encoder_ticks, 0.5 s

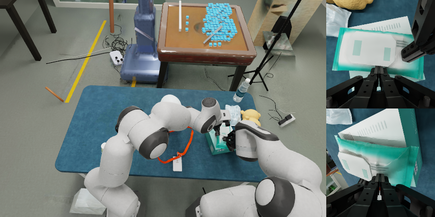R joints 16 -24 -37 -168 61 159 -31, 377 -320 152, 49 39 -78, -87 13 -48, 1. L joints -29 26 -20 -114 -11 154 4, 430 -279 144, 3 -37 -93, -100 -6 0, 1. Camera -129 28 1169, 56 4 -83, 8 -100 1
2230,1774,1627,136,2746,3856,1694,1,1714,2338,1820,755,1918,3805,2097,1

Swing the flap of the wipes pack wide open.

2240,1808,1622,139,2745,3850,1690,0,1977,2393,1539,664,1661,3996,2413,0
